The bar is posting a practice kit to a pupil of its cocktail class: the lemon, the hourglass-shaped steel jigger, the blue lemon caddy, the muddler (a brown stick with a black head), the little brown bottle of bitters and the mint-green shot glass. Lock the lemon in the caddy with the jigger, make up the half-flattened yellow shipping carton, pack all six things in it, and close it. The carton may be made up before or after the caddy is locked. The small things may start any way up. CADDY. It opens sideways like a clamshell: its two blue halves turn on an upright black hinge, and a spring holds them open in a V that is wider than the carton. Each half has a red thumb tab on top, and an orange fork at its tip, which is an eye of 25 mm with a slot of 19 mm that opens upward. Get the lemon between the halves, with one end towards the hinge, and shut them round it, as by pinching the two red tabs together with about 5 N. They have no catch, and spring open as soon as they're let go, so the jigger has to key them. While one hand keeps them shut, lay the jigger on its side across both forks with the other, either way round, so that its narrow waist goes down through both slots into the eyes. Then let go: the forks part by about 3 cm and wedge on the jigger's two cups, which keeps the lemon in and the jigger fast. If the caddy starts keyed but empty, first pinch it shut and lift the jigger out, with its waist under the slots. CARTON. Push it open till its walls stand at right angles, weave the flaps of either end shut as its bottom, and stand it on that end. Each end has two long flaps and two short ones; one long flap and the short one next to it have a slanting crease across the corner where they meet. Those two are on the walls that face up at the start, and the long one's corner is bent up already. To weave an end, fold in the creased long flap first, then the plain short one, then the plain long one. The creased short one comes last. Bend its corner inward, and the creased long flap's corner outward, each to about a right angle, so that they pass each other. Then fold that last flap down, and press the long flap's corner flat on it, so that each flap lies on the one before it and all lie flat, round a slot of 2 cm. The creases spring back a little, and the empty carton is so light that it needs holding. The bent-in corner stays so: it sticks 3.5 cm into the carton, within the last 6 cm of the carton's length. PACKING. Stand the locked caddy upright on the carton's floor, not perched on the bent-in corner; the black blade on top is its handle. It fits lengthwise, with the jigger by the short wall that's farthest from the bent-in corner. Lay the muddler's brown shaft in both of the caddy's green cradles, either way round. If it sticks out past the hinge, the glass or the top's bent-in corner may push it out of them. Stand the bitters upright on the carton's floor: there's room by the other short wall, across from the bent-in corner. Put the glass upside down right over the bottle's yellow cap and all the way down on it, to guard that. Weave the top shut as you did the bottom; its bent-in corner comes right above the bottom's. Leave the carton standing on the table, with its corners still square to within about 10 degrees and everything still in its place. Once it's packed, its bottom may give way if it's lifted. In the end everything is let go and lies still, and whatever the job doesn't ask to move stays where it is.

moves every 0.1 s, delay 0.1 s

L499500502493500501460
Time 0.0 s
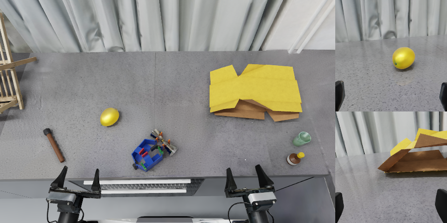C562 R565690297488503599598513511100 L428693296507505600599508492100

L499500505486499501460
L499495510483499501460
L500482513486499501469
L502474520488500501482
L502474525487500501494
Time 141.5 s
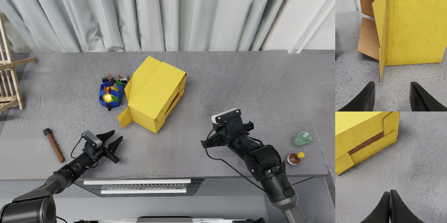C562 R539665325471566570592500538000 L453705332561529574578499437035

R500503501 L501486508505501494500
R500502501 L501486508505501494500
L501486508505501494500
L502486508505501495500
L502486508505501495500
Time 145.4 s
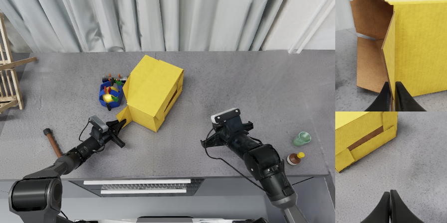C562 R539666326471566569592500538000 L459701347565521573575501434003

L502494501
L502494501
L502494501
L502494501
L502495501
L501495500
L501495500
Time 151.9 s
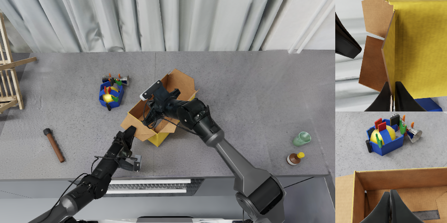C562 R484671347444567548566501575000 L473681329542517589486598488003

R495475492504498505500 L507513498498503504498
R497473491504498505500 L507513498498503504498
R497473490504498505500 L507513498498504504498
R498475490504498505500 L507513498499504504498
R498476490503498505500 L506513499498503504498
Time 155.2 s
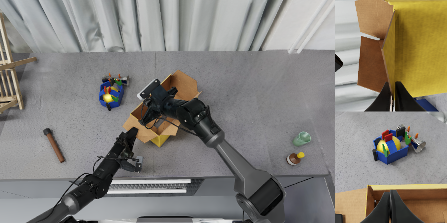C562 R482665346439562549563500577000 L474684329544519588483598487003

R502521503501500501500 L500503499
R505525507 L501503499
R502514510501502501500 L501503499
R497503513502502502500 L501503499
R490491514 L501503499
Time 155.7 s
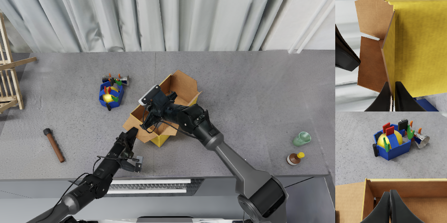C562 R481672346439561549563500578000 L474684329544520588483598487003

R485486516 L501503499
R481486515 L501503499
R480490513 L501503499
R479496513500499500500 L500502499
R479500513
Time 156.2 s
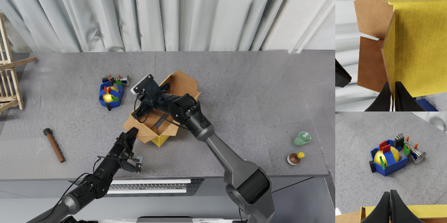C562 R475667353438560551564500577000 L474684328544520588482598487003

R479504512
R481506512
R483510510
R485513508501501501500
R491507504
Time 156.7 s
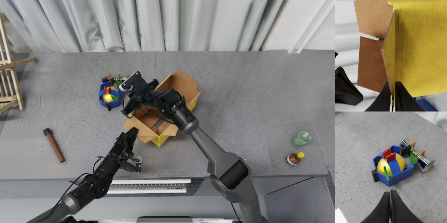C562 R465673358438561550563501578000 L474684328544520588482598487003

R496498502
R501478500505500503500
R504462498507501505500
R520455492505504504500 L500501500499500500528
R536451486503507502500 L500501500499500500528
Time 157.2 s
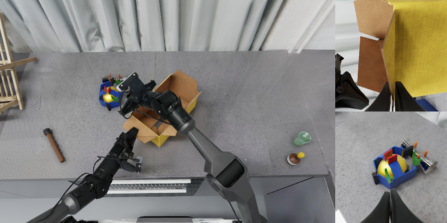C562 R464672358438559551564501577000 L474684328544520588482597487007

R556460479499511499500 L497506493496501497518
R570474477496515497500 L494509487493502493500
R578485477495518496500 L491504484492503488500
R580490477496519495500 L490497485493502486500
R580491477498520496500 L492493488493502486500
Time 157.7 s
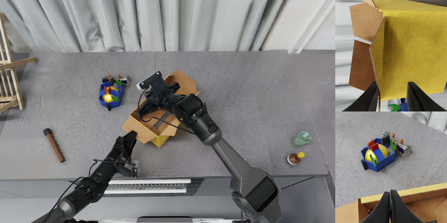C562 R486660349448563558576502565000 L472687324548523585488597480029

R581492477499520497500 L493492490493502488500
R581498477499520497500 L494492493493501490495
R581504478499519496500 L494493495493501492495
R580515478497517495500 L493493497493500494500
R578525479495515495500 L494492498493499495500
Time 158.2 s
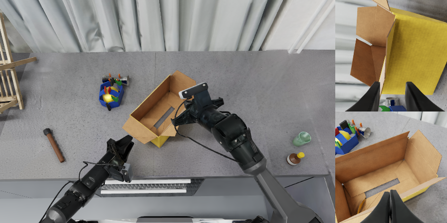C562 R519655338466565569590502543000 L470685319554524581500596471025

R577532479494515495500 L497488496493500497500
R575536478493515495500 L500484493493501497500
R572536478493516496500 L495471504493493504500
R570536479493517497500 L488460515493483511500
R561533482493516498500 L474459540492469505500
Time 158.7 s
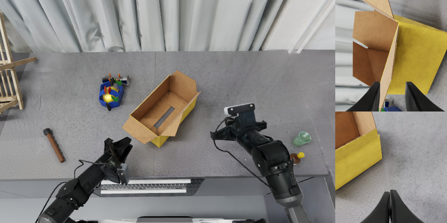C562 R551663326484568572598501520000 L470680317553531579498593464025

R553529486494515498500 L464469554490461496500
R543525489494514498500 L466486560483460487500
R538523491494513499500 L470494560481464484500
R532521494494511499500 L474497551480471484500
R529521495494509499500 L477500543479477483500
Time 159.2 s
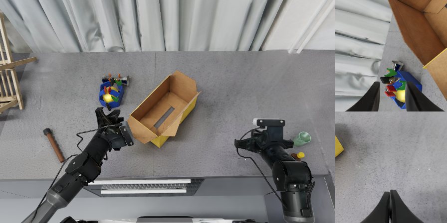C562 R571668319501569573600501498000 L460669338519543588526585454025

R518519499494505500500 L480501536480482483500
R510517502494502500500 L484499534482486481500
R504516504495501500500 L486498533483489480500
R503516504494500500500 L489495532484492478500
R503516504494500500500 L491495535484494474500
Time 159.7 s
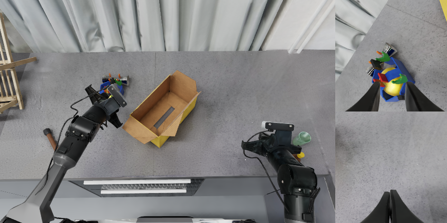C562 R576669317505569572600501492000 L453671355512562578558559444025

R503515505495500500500 L492494537485495471500
R503515505494500500500 L492498540485491471500
R503515505494500500500 L492500541484488473500
R503515505495500500500 L492502535485483479500
R503515505495500500500 L493503529487480484500
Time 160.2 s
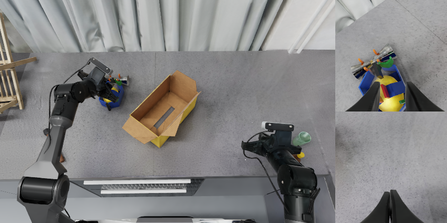C562 R576669317505569572600501492000 L445678376523574563584518449025

R503515505494500500500 L495500521491481488500
R504515505494500500500 L494496516493482492500
R504515505494501500500 L497492512496485494500
R503515505494500500500 L499489509498487495500
R503515505494500500500 L502484502500492496500
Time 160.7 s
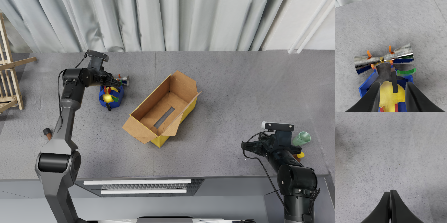C562 R576669317505569572600501492000 L442686386514580558595504470025

R502515506495500500500 L503479496502497497500
R503515506494500500500 L504475492503500499500
R503515505494501500500 L505474492503502499500
R503515505495500500500 L505473492503502499500
R502515506495500500500 L505473491503502499500
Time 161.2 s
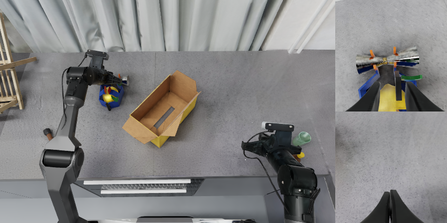C562 R576669317505569572600501492000 L441688388512581558597503476025

R503515506494500500500 L505474491503502499500
R503515506494501500500 L505475491503502499500
R503515506495500500500 L505475491503502499500
R503515506495500500500 L505474491503502499500
R503515506495500500500 L505475491503502499500
R504515506494501499500 L505474491503502499500
R504515506494501499500 L505474491503502499500
R503515506495500500500 L505474491503502499500
R503514506495500500500 L505474492504502499500
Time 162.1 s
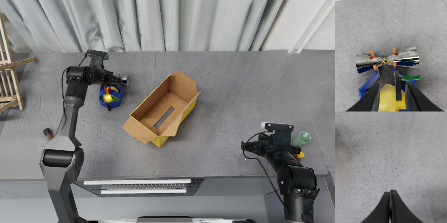C562 R576669317505569572600501492000 L441687388512581557597503476025

R504514506495500500500 L505474492504502499500
R504515506495500500500 L504477493503501499500
R504515506495500500500 L504479493503501499500
R503515506495500500500 L504479493503501499500
R503515506495500499500 L503479494503501499500
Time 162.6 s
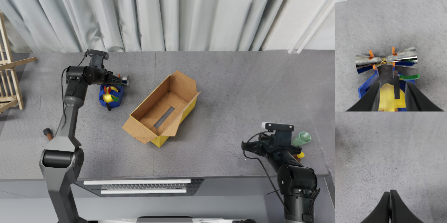C562 R576669317505569572600501492000 L442686388512581558597503476025

R503514506495500500500 L503479494503501499500
R503514506495501500500 L503479494503501499500
R503514506495500500500 L503480494503501499500
R503514506495500500500 L503480494503501499500
R503514506495500500500 L502482495503501499500
R504514506495501499500 L502485495
R504514506495501499500 L502487495
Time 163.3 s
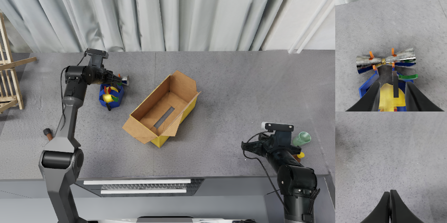C562 R576669317505569572600501492000 L442685387512580558597503476025

R503514506495500500500 L502487496
R503514506495500500500 L502489496
R503514506495500500500 L502490496
R504514506495500500500 L502490496
R504514506495500500500 L504497497501500498500
R503514506495500500500 L506504498500499496500
R503514506495500499500 L506510499500499497500
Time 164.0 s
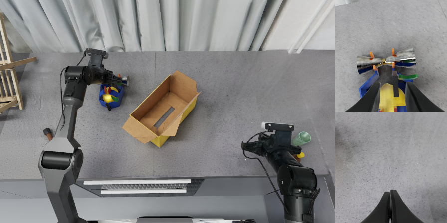C562 R576669317505569572600501492000 L442685387512580558597502476025

R503514506495501500500 L506511500
R503514506495501500500 L505509500500499498500
R503514506495500500500 L504506500
R503514506495500499500 L504505500
R503514506495500499500 L503506500500499499500
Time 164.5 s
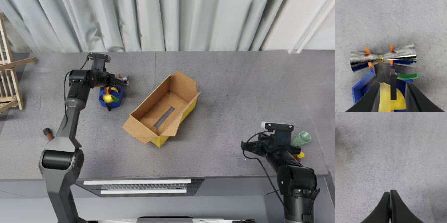C562 R576669317505569572600502492000 L443691387512581558598501478025

R503514506495500499500 L503505500
R504514506495500499500 L502504499
R504514506495500499500 L501505499
R504514506495500499500 L501504499500500500500
R504514506495500500500 L501500499500500500480
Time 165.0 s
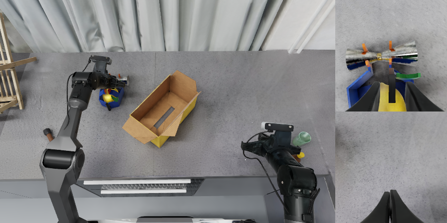C562 R576669317504569572600502492000 L443694388512581557598500479025

R504514506495500500500 L501498499500500500480
R504514506495500499500 L501496499500500500487
R503514506495500499500 L501496499500500500494
R503514506495501500500 L501496499501500500494
R503514506495501500500 L501496498501501500494
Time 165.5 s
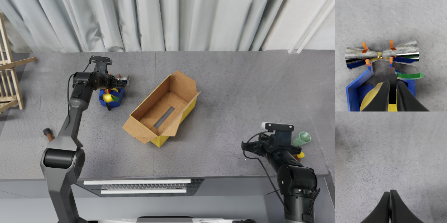C562 R576669317505569572600501492000 L443695388512582557598500480007

R503514506495500500500 L501496498
R503514506495500499500 L501496498
R503514506495500499500 L501496498
R503514506495500500500 L501496498
R504514506495500499500 L501496498
R504514506495500500500 L501496499
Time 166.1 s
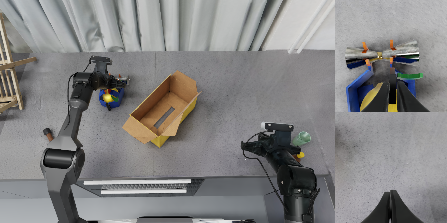C562 R576669317505569572600502492000 L443695388512581557598500480007

R504514506495500499500 L501497499
R504514506495500499500 L501497499
R503514506495501500500 L501497499
R503514506495500500500 L501497499
R503514506495500500500 L501497499
R503514506495500500500 L501497499
R503514506495500500500 L501497500
R504514506495501499500 L501497500
R504514506495501499500 L501497500
R503514506495500500500 L501497500
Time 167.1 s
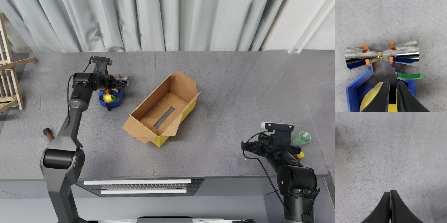C562 R576669317505569572600501492000 L443695388512581557598500479007

R503514506495500500500 L501497500
R503514506495500500500 L501497500
R504514506495500500500 L500497500
R504514506495500500500 L500497500
R503514506495500499500 L500498500
R503514506495500499500 L500498500
R503514506495500500500 L500498500
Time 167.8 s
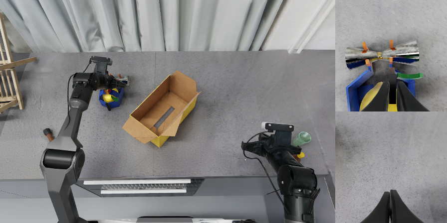C562 R576669317505569572600501493000 L443695388512581557598501479007

R503514506495501500500 L500498500
R503514506495501500500 L500498500
R503514506495501500500 L500498500
R504514506495500499500 L500498500
R504514506495500499500 L500498500
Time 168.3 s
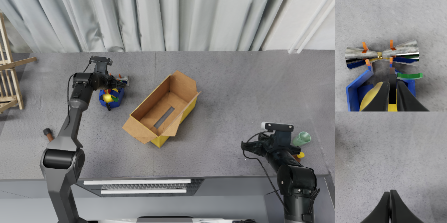C562 R576669317505569572600502492000 L443695388512581557598500479007

R495515512492496498500 L499504501499499500494
R486516518490492498500 L498510503
R471505523492488498500 L498509503499499500518
R461496525494486498500 L498508503499499500518
R448488527496483498500 L498508503499499500512
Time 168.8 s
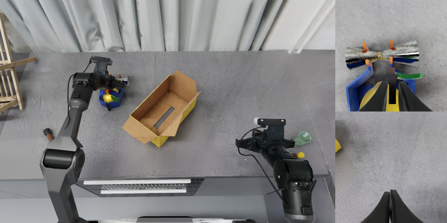C562 R569667320498570571600500502000 L443695388512582557598500479016

R439486529497481498500 L498508503
R431493531498479498500 L498494501
R427501532499478498500 L498480500
R425507533500478499500 L496467485500500502500
R423508534502478499500 L494461470500501504500
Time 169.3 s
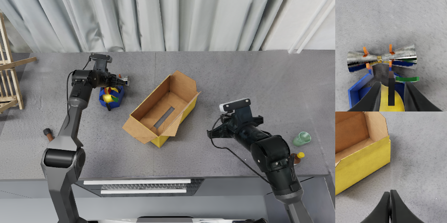C562 R538658330474568569594501535000 L444689387513581557598500478023

R421508534504478500500 L493466456501502507513
R420507532505479501500 L493474447501503508513
R423512530505480502500 L495484444503507510506
R426516528505481502500 L497488445506510512500
R436522524504483502500 L500494448510517515500
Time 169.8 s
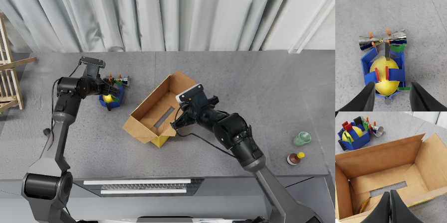C562 R509659340454563563581500559000 L442675368510580560596508473035

R444524521503485502500 L503499449512523519500
R453523517503488502500 L507506451515530523500
R459520514503490502500 L510510452516534526500
R465517512503492502500 L512512453519535528500
R469515511503493502500 L515513454521535528500
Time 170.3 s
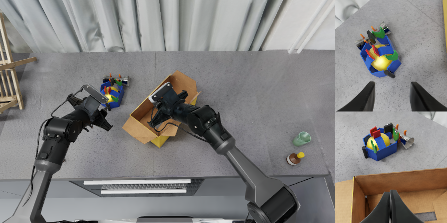C562 R487669346440560554567500574000 L445670340516567573568546443035

R480509508502496502500 L516513456524533527500
R489504504502498502500 L516512457526531527500
R495499502 L512512476517520518500
R497498502 L507512495507509509500
R498500501 L504513508500502502500
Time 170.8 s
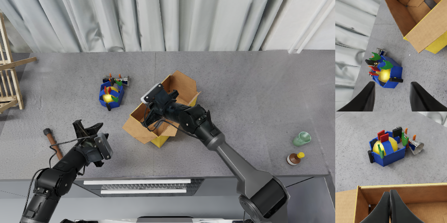C562 R482671348438558553565500576000 L450669322528548583526579445035

R498500501 L504515511
L503516511496499500500
L503516511496499500500
L503516511496499500500
L503516511496499500500
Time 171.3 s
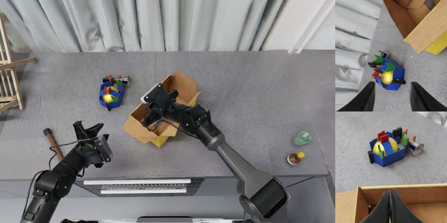C562 R482671348438558553565500576000 L450668322529548583525580446035

L503516511496499500500
L503516511496499500500
L503516511496499500500
R500502500 L502516511496499500500
L502515510496499501500
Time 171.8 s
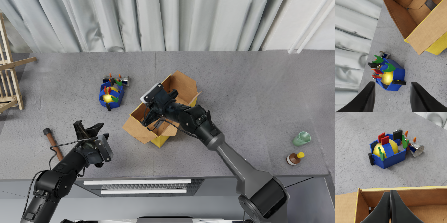C562 R482671348437557553564500576000 L450669323529548583526580445035

L501512507497500501500
L501509505
L501508505
L500509505
L500509505497499500500
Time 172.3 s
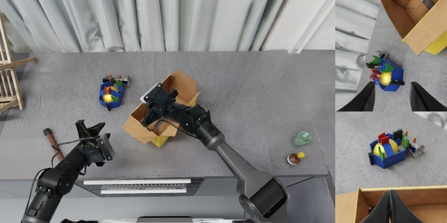C562 R482671348437557553564500577000 L451670323529549583525579445035

L500509505497499500500
L500508505497499500500
L500508505497499500500
L500509505497499500500
L500509505
L500508505
L500508505
L500509506498499501500
L499511508501499503500
L498514510505501507500
L499516511510503511500
L502516511514506514500
L508515508517509516500
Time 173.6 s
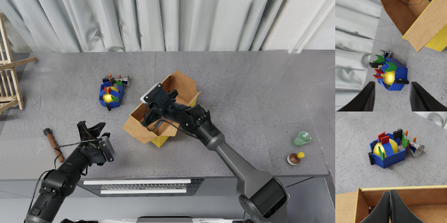C562 R482671348437557553564500577000 L450673325527544586519585451035

L515514503519513516500
L522514497519516515500
L528513491519519513500
L531513486517520511500
L532512482514520508500
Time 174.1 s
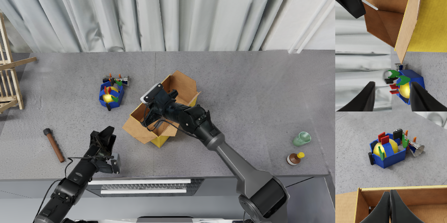C562 R482671348437557553564500577000 L456678323537527589493596474035

L528511482510518506500
L520509487505512503500
L512507494502507501500
L506506499
L503505501
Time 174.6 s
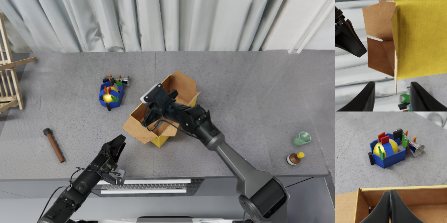C562 R482671348437557553564500577000 L465680317552519583482598489035

L502506502
L501507502
L501507502
L501507502
L501507502
L501507502
L501507502
L501506502
L501506502
L501506502
L501506502
L501506502
L501506502
L501506502
L501506502
L501506502
L501506502
L501506502
L501506502
L501506502
L501505502
